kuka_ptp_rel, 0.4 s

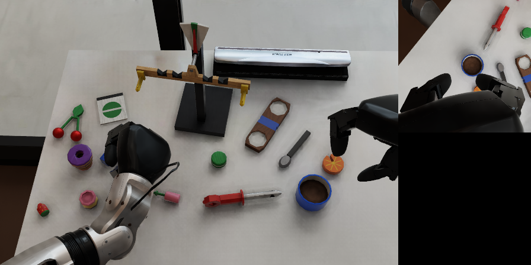R joints -21 -66 13 10 -6 -17 33, 281 -224 120, -24 34 -91, 83 56 0, 36, tips -14 55 126, -15 100 124, -48 37 56. L joints -36 28 -66 15 90 41 -20, 350 114 12, 28 42 -86, 84 -55 1, 14, tips 20 75 120, 24 96 125, 51 43 48. Camera -3 -26 708, 50 2 -87, -2 -100 -4

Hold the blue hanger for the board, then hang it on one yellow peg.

R: PTP_REL {A1 -4.92, A2 2.60, A3 3.80, A4 2.88, A5 -3.15, A6 1.99, A7 1.56}
R: GRIP(53.2)
R: SET_thumb({thumb_x -0.2, thumb_y -1.4, thumb_z 0.2})
R: SET_index({index_x -0.5, index_y 1.7, index_z 0.3})
L: PTP_REL {A1 -0.54, A2 1.87, A3 0.14, A4 -3.73, A5 0.50, A6 -0.39, A7 -3.13}
L: GRIP(0.0)
